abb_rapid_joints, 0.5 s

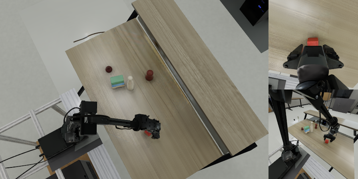R joints -28 15 21 0 53 -48, 278 -153 50, -1 -1 -100, 30 -95 0, 49. Camera 150 -235 1105, 15 25 -96, 87 -49 1
MoveAbsJ [-27.9,15.5,21.2,-0.5,52.7,-47.7], vmax, fine, tool0;
g_MoveTo 49.4;

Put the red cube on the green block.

MoveAbsJ [-28.1,20.1,22.6,0.6,46.6,-48.0], vmax, fine, tool0;
g_MoveTo 46.3;
